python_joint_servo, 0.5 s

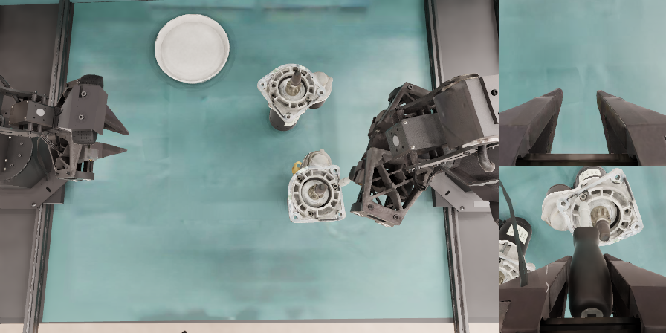R joints 12 -7 -6 1 100 -146, -72 -147 320, -1 4 -100, -93 37 2, 22. L joints -1 -44 56 2 43 -1, 2 220 172, 1 -57 -82, -100 1 -1, 24. Camera -164 13 799, 19 -2 -98, 1 -100 2
right.servo_j([0.213, -0.117, -0.108, 0.010, 1.744, -2.553])
right.gripper.move(0.022)
left.servo_j([-0.021, -0.760, 0.972, 0.032, 0.753, -0.024])
left.gripper.move(0.024)

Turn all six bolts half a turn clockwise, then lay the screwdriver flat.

right.servo_j([0.215, -0.111, -0.074, 0.006, 1.714, -2.552])
right.gripper.move(0.000)
left.gripper.move(0.025)
